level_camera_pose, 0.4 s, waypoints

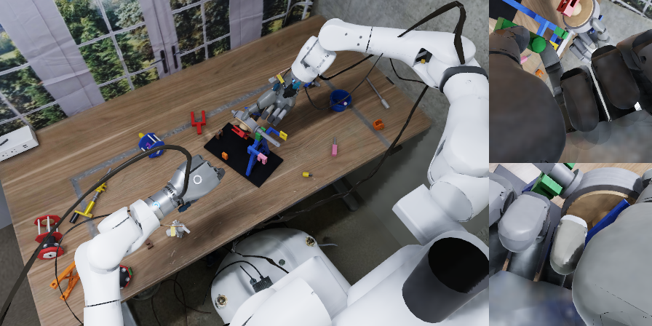R 20 883 642, -60 37 -70, -24 -93 -28, 77, tips -69 -111 238, -70 -206 237, -24 -130 145, -1 -129 144, 15 -132 138. L -87 828 428, 1 80 60, 57 -50 65, 12, tips -51 158 218, -52 178 219, -26 152 124, -7 162 127, 13 158 114. Camera 1093, 0 87 50, 100 0 0
R505721411440537430476407472077t500500500i500500500m500500500r500500500l500500500 L478707357501580560557450565012t500500500i500500500m500500500r500500500l500500500

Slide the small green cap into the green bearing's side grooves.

R505722410440536429477407472036 L478707357502580560557450565000
